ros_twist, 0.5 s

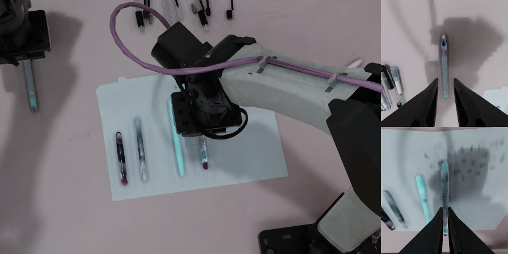R 222 -146 30, -1 -1 -100, 2 -100 1, 7. L 369 132 39, 2 -1 -100, 7 -100 1, 27. Camera -1 2 851, 26 -15 -95, -14 -98 12

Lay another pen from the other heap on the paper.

right_twist: {linear: {x: -0.001, y: 0.000, z: -0.006}, angular: {x: 0.00, y: 0.00, z: 0.00}}
right_gripper: {position: 0.000}
left_twist: {linear: {x: 0.000, y: 0.000, z: -0.003}, angular: {x: 0.00, y: 0.00, z: 0.00}}
left_gripper: {position: 0.027}
